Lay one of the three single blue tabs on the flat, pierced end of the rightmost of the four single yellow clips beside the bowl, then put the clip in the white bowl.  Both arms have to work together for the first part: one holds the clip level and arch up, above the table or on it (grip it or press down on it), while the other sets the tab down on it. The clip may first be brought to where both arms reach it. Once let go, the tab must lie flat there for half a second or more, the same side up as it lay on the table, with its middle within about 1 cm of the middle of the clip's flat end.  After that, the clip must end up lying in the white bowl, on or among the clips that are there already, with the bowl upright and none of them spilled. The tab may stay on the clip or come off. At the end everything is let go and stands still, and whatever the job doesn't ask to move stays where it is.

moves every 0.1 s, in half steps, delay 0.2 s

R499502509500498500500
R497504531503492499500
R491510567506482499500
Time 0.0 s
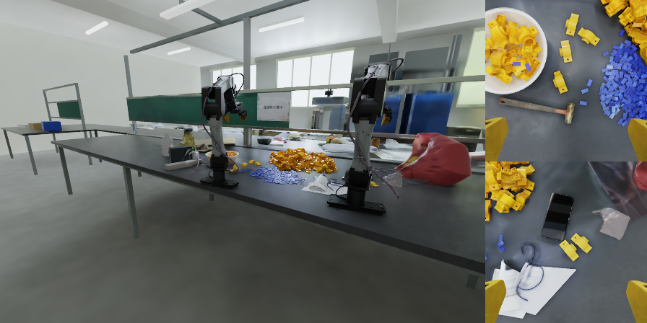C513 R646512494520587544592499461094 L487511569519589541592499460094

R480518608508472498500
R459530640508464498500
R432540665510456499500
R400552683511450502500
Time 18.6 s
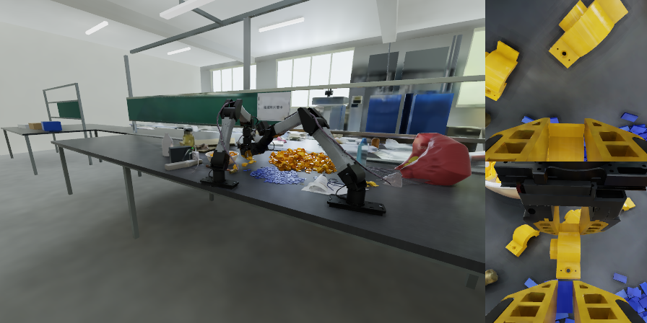C513 R516563567460563567585498552010 L504574587501599489586505551025

R500506496
R500508496
R500508496
R500508496
R500506496
R499502497
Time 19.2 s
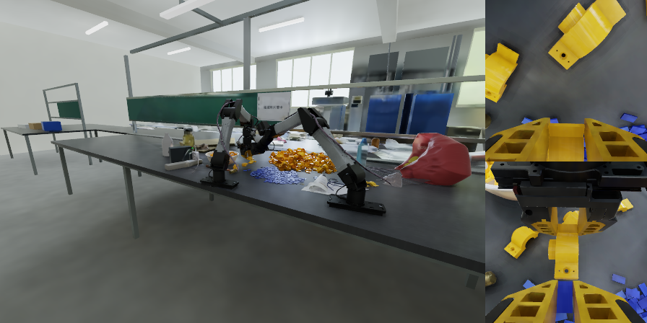C513 R516563567460562567586498552010 L504574587501599490586505551025

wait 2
R493500507
R488500519
R481502530500502500500
R477494537
R479486537504504505500
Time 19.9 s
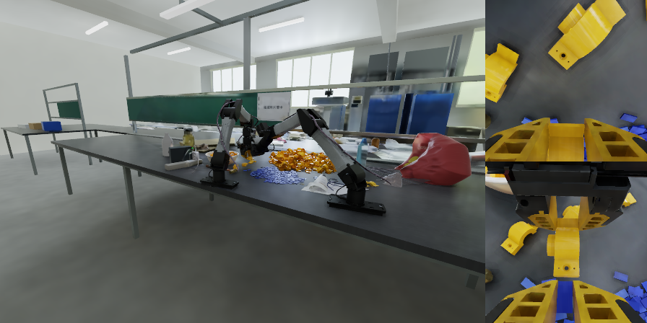C513 R515567568462565566585498552010 L504574587501599490586505551025

R486488526504504505500
R491490518504502505500
R493494515
R493494515
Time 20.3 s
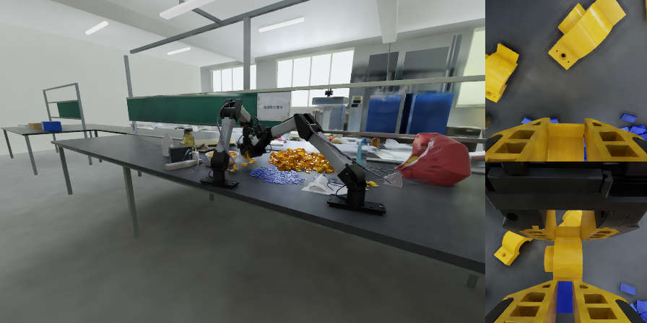C513 R513569572462565566586499551010 L504574587501599490586505551025

R493488515505502503500
R494490513505502503500
R494494513505502503500
R495496511
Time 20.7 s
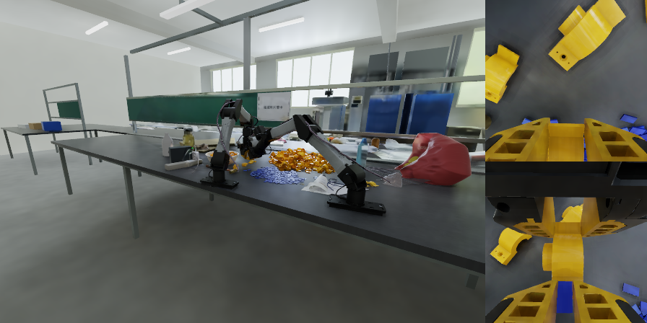C513 R513571572462565566586499551010 L503574588501600490586505551025

R496494510
R497494508
R497494508
R497494508
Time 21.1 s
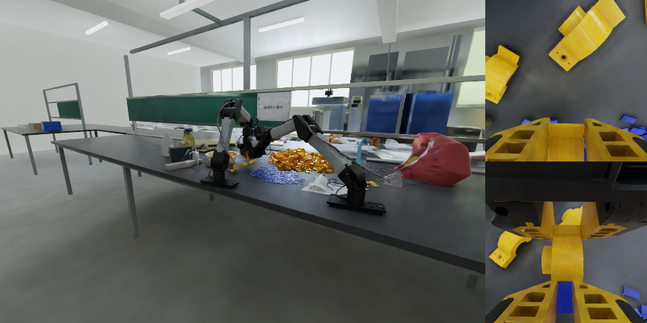C513 R512571573462564567586499551010 L503574588501600490586505551025

R497494508
R497494508
R499494506
R498494503
R499494502
R499494502
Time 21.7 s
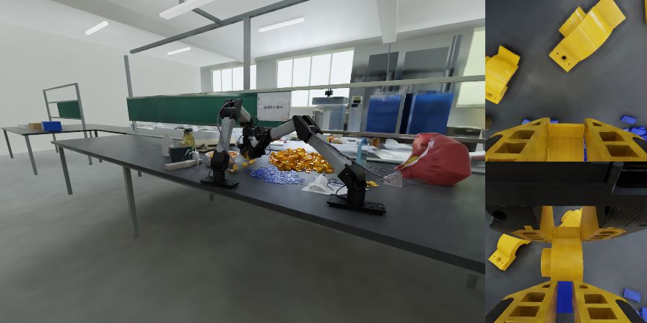C513 R512571573462564567586499550010 L503574588500600490586505551025

R500494500
R500496500
R500496500
R500496500
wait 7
R499498502
hold
R499496502
R499496502
R499496502500500500536
R499498502500500500536
R499500502500500500520
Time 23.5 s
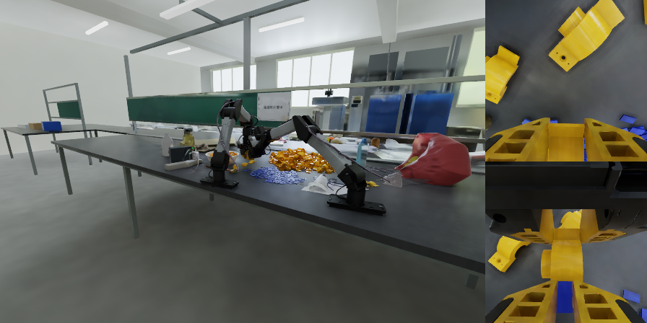C513 R512570574462563568587499550036 L503574588500600490586504551025

R500506500
R505490492
R510474485
R522452469
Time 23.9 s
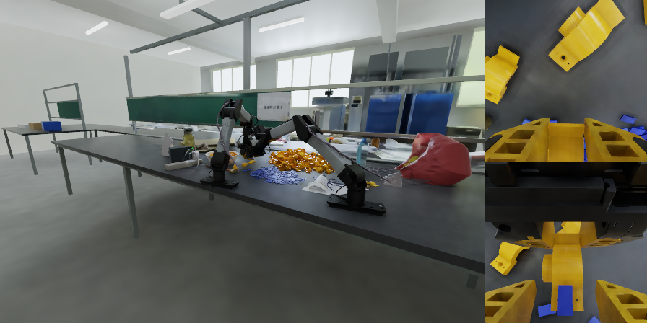C513 R512569574462563568587499550046 L503574588500600490586504551025

R534428453
R536408450
R530398455508500505500
R520422472507500504500
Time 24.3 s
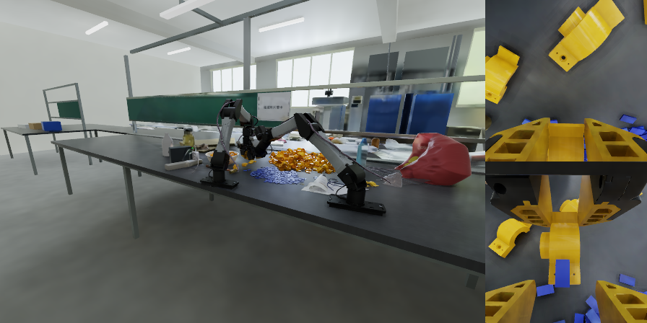C513 R516568568464566565586498550046 L503574588500600490586504551025

R512452484
R507476488
R507482488
R507480488
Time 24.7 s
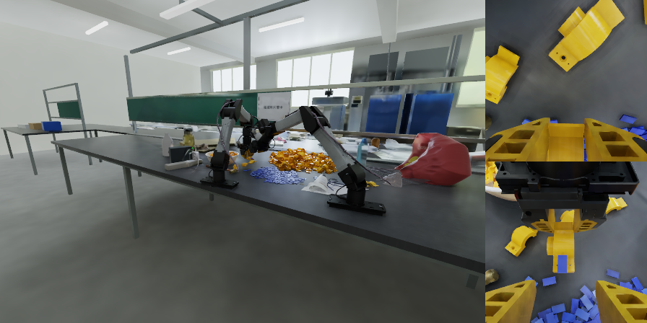C513 R517560566462564567587498550046 L503574588500600490586504551025

R507480488
R507478493
R503474495
R501482498
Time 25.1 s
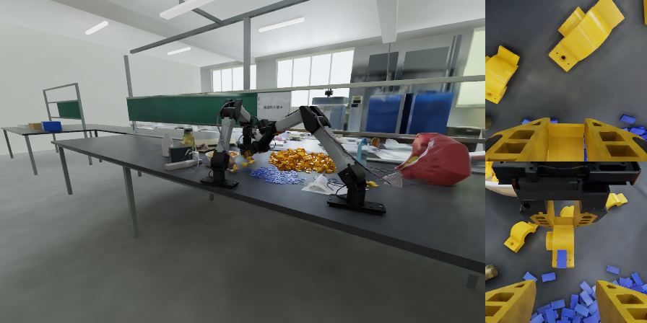C513 R518560565463565567587498550046 L503574588500600490586504551025

R501494498
R500506500
R500508500
R500504500
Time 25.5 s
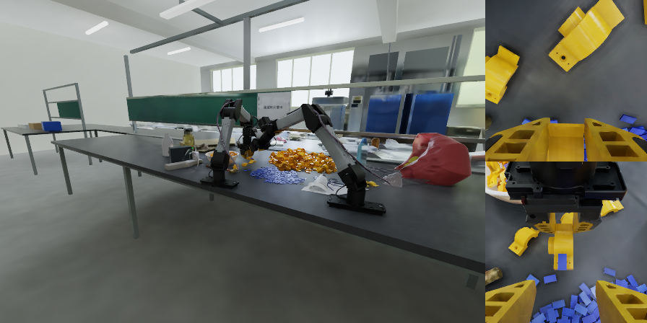C513 R518557565462563567587499550046 L503574588500600490586504551025

R500504500
R500504500
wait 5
L487484513500496500490
L471468527500492500490
L452462543500482500490
L439470549499476502490
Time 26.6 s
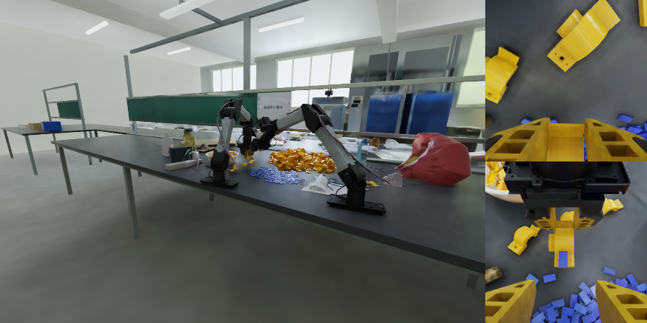C513 R518557565462563567587498550046 L503570590501600492585503552025

L442486544496476502490
L440502543493470503490
L434512541492464502490
L445518531492468502490
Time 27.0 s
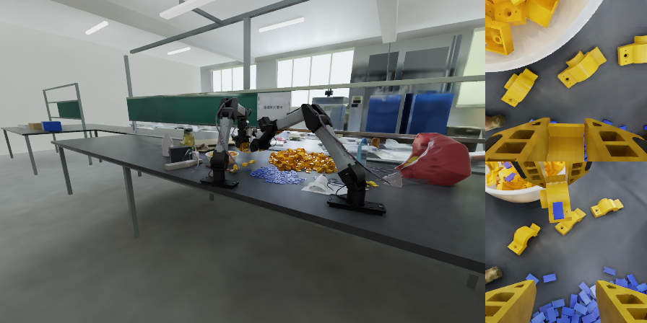C513 R518557565462563567587498550046 L494561598504600497578499563025

L440518531492464502490
L438520532490462501490
L452524524490470501490
L445528524490466501490
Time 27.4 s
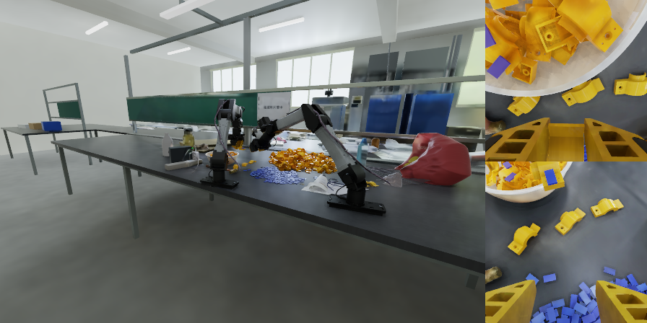C513 R518557565462563567587498550046 L484559604505600498566498575025

L440528524490462501490
L429530531491454499490
L417534531489450498490
L417540526489448498490
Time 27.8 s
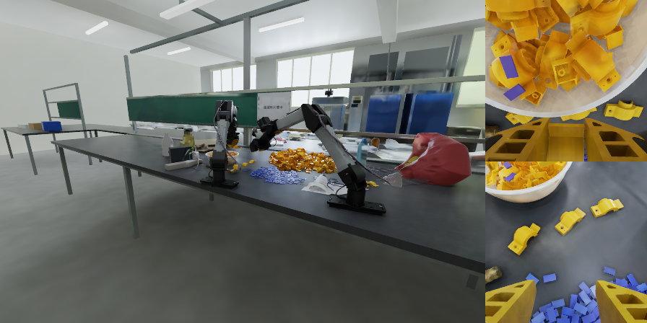C513 R518557565462563567587498550046 L474558609505600500551497586025

L424544523489452498490
L449542513487464499490
L458544507487470499490
L464548505488472497490
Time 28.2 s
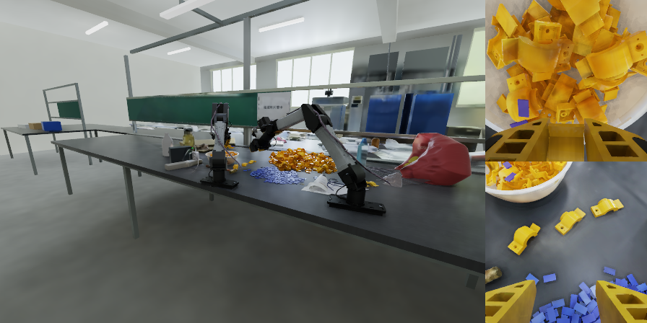C513 R518557565462563567587498550046 L462559614506600502529497596025

L462548504488474497490
L462548504488476497490
L470546502489480498490
L481546497487484499490
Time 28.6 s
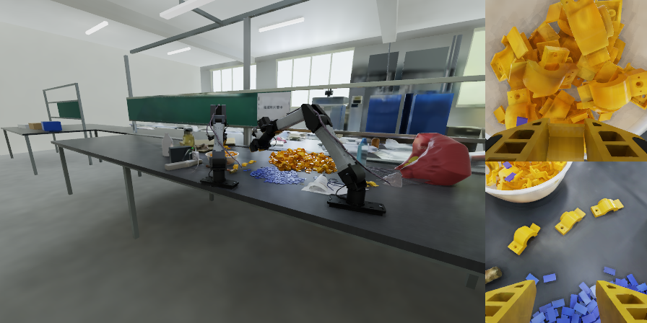C513 R518557565462563567587498550046 L456561615506600501517498598025

L485546498487488499490
L485550498487490499490
L484552495487490499490
L483552494487490499490
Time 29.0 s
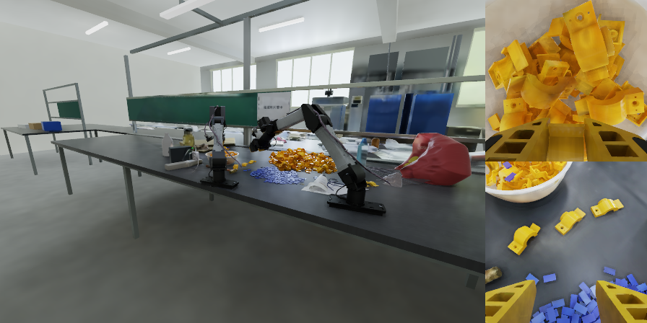C513 R518557565462563567587498550046 L455563616506600501512498599025

L485548493487492499490
L489548491487492499490
L491544492487494499490
L494540491488496500490
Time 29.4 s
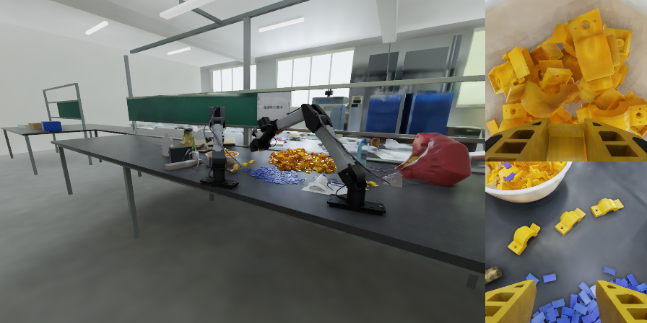C513 R518557565462563567587498550046 L453565615507600499510500600025

L493540493489496498490
L493538493489496498490
L494534491489496498490
L497524493493498500490
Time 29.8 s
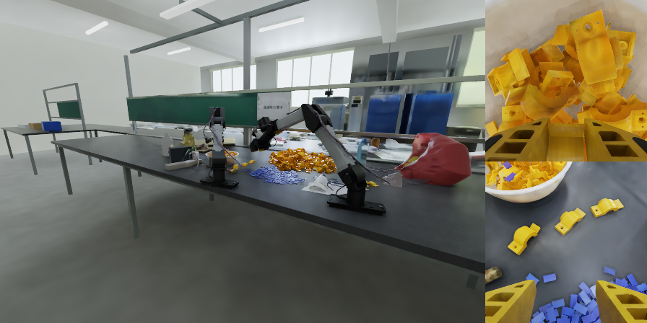C513 R518557565462563567587498550046 L453568615507600497508502600025

L499510497
L500506496
L502506497
L500504496
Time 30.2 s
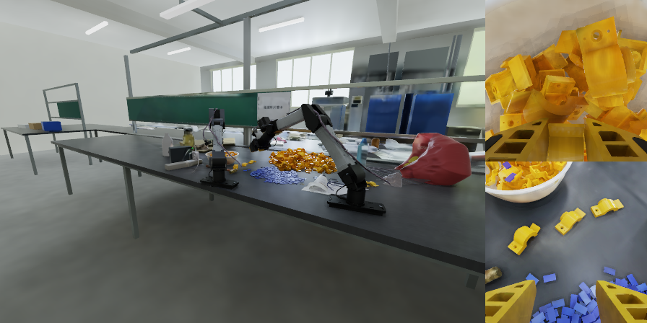C513 R518557565462563567587498550046 L452569615507600496507504600025

L502504497
L502504497
L502504497
L502502497
L502502497
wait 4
L501502498498500499516
L501502498498500499516
L501502498498500499511
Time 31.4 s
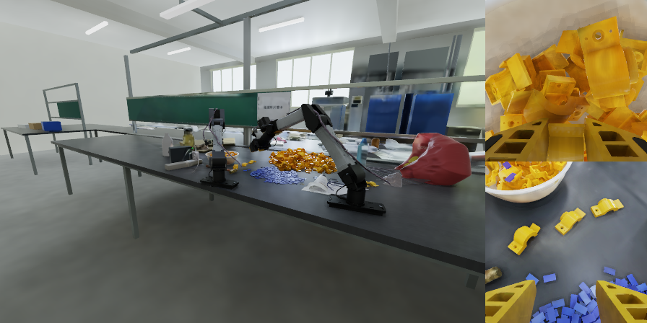C513 R518557565462563567587498550046 L452569615507600496507504600029

hold
L499482497503500499500
L499462497507500500500
L501432487511500502500
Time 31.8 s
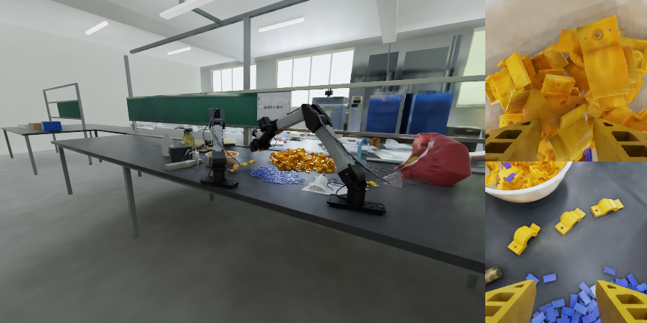C513 R518557565462563567587498550046 L452570615508600495507504600040

L502402475515500502500
L503376464522500502500
L504360460528500504500
L503374457527500503500
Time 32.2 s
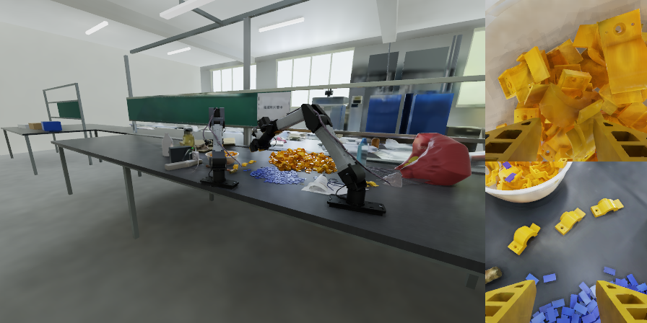C513 R518557565462563567587498550046 L453565610508599493507506600040

L502398459522500502500
L502432475515500502500
L499452490513500501500
L497462498511500502500
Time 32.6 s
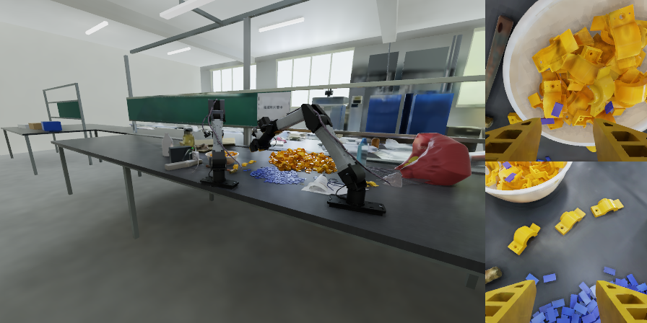C513 R518557565462563567587498550046 L454552603507600501507499600040

L497462501511500502500
L496458502513500501500
L498458503513500501500
L498460503513500501500
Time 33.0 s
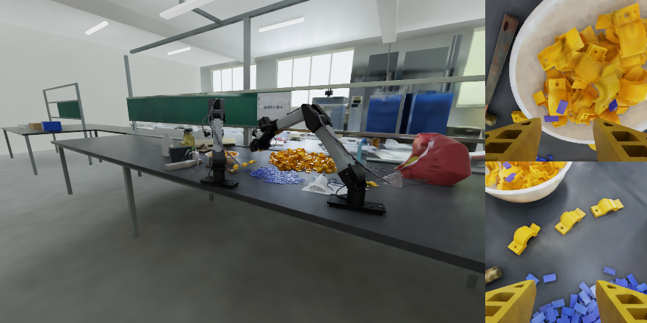C513 R518557565462563567587498550046 L454552602507600500507500600040

L497468505511500502500
L497482505506500501500
L497492505
L498496503
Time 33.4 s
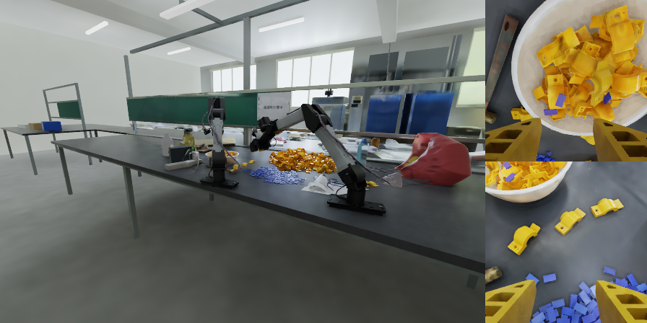C513 R518557565462563567587498550046 L454548602506600505507495600040

hold
hold
L500504500
L500504500
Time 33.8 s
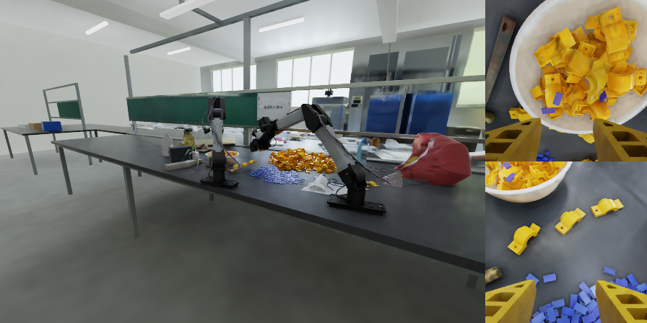C513 R518557565462563567587498550046 L454547603506600506507494600040

L500504500
L500504500
L500504500
L500504500
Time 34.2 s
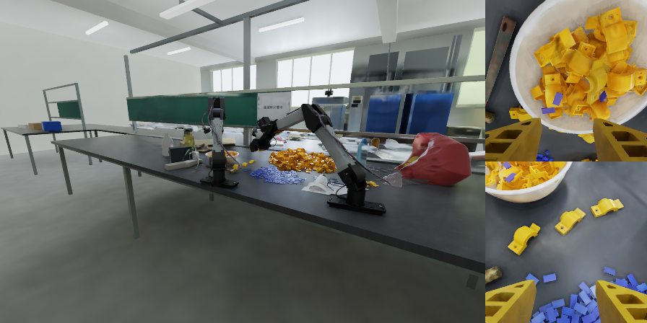C513 R518557565462563567587498550046 L454547603506600506507494600040

hold
hold
hold
hold
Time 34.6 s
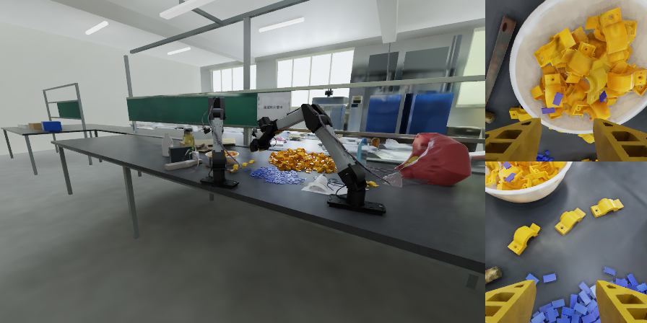C513 R518557565462563567587498550046 L454547603506600506507494600040

hold
hold
hold
hold
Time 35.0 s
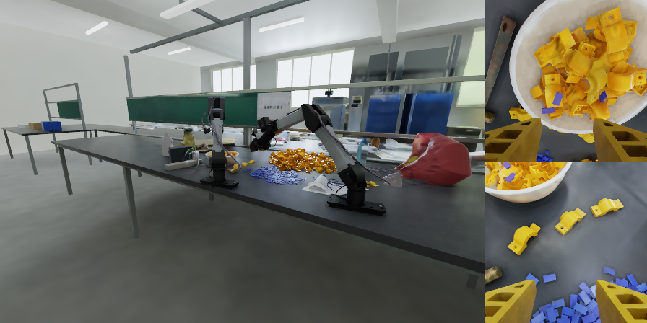C513 R518557565462563567587498550046 L454547603506600506507494600040

done
